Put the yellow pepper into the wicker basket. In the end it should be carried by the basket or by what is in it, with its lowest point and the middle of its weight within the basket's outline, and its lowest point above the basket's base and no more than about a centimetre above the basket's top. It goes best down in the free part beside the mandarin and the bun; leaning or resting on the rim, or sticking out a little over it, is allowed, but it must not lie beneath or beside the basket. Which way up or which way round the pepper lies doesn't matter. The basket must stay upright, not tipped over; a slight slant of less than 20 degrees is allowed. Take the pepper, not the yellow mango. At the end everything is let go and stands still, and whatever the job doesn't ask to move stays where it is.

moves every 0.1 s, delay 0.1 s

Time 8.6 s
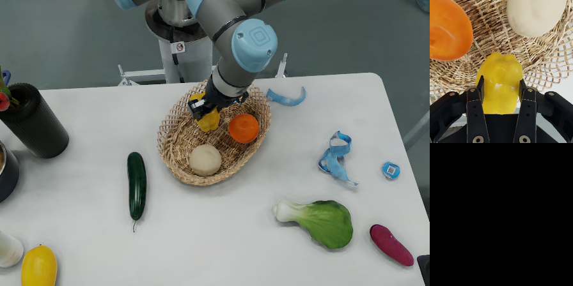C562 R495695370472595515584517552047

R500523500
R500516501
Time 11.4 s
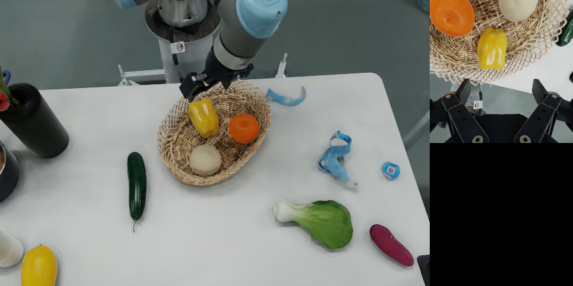C562 R495673371471595515584518552087

hold
hold
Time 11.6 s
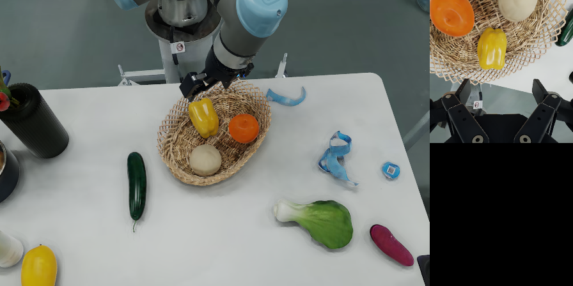C562 R496672371471595515584518552087

hold
hold
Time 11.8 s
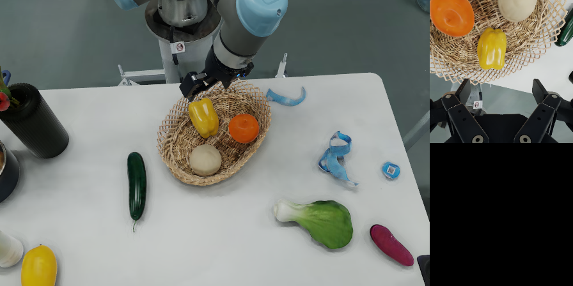C562 R496672371471595514584518552087

hold
hold
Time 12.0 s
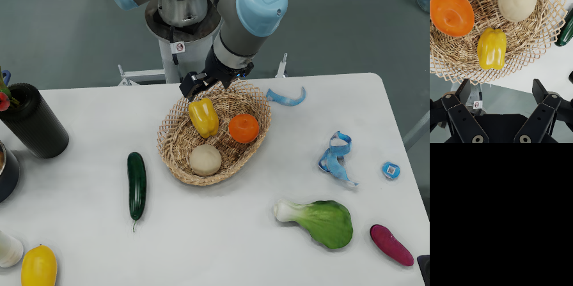C562 R496672371471595514584518552087

hold
hold
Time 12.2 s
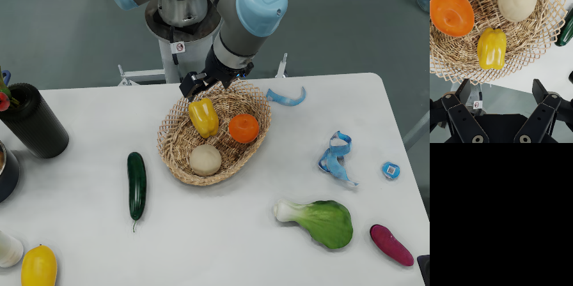C562 R495672371471595514584518552087

hold
hold
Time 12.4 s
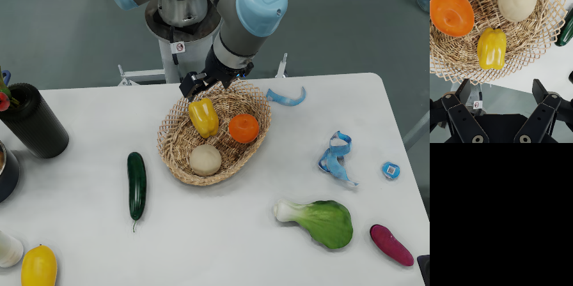C562 R495672371471595514584518552087

hold
hold
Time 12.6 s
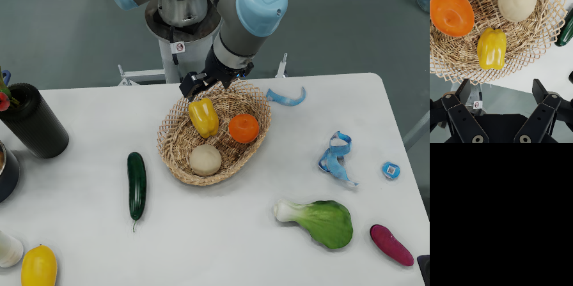C562 R496672371471595514584518552087

hold
hold
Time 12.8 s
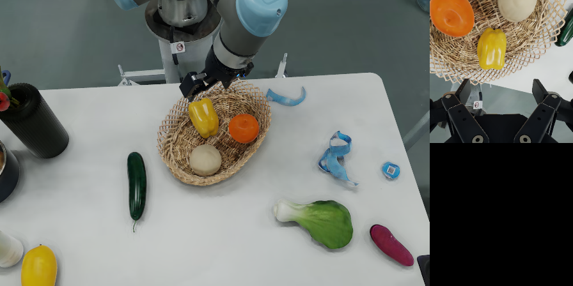C562 R496672371471595514584518552087

done
